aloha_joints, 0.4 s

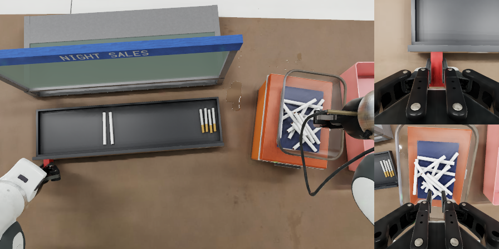R joints 38 -7 -27 -112 -1 112 18, 544 -297 263, 9 6 -99, -8 -99 -6, 20. L joints 0 -14 -6 -163 2 169 -10, 449 401 44, 34 3 -94, 8 -100 0, 18. Camera 446 18 877, 15 -2 -99, 0 -100 2
[0.000, -0.249, -0.103, -2.838, 0.039, 2.948, -0.177, 0.20, 0.667, -0.126, -0.476, -1.963, -0.020, 1.955, 0.318, 0.23]

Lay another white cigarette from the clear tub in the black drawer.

[0.000, -0.249, -0.103, -2.838, 0.039, 2.948, -0.177, 0.00, 0.688, -0.250, -0.439, -2.122, -0.160, 2.107, 0.058, 0.24]
